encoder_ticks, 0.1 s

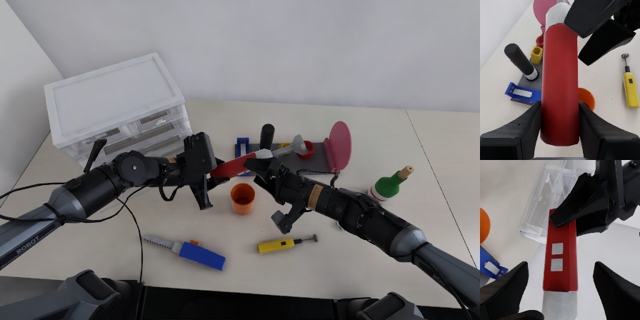R joints 22 74 -35 -62 -35 -52, 261 -23 246, 47 84 -27, -2 32 95, 71. L joints -32 74 -48 -47 31 80, 269 57 225, 41 -64 -65, -91 -35 -22, 36. Camera 3 -2 709, 53 3 -85, 7 -100 1
2296,2892,1655,1340,1646,1454,71,1686,2893,1506,1517,2401,2959,36

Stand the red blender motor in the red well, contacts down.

2296,2892,1655,1341,1646,1454,72,1683,2891,1511,1525,2383,2947,0
